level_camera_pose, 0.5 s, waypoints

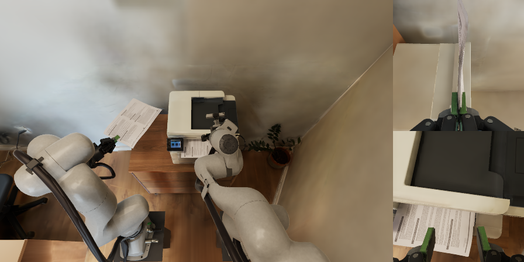R 93 946 491, -8 84 54, 99 -2 16, 55. L -436 1059 527, 67 6 74, 1 -100 7, 4. Camera 1348, 1 88 48, 100 -1 0
R523737373492584554599498516055 L391765382567506574501400507004

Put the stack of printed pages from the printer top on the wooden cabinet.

R522739376476582552592502539055 L398785381563509577505400507000
